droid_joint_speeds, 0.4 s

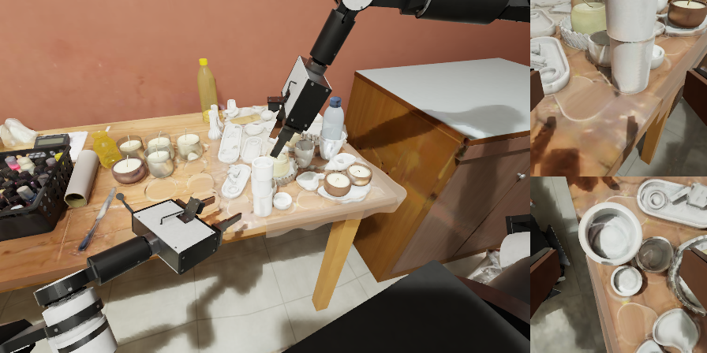R joints 36 58 -16 -92 124 70 -7, 529 -260 208, 17 36 -92, 89 -45 -1, 66. L joints 28 92 -11 -107 -18 51 -48, 500 -117 92, 40 -86 -31, -90 -43 0, 74. Torso joints 440. Base. Head -27 40. Camera 122 -27 505, 68 -35 -64, -45 -89 0

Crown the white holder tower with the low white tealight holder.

[0.03, -0.20, -0.10, -0.17, -0.10, -0.10, 0.08, 0.14, 0.00, 0.00, 0.00, 0.00, 0.00, 0.00, 0.00, 0.01, 0.000, 0.000, 0.000, -0.004, 0.00, 0.00]
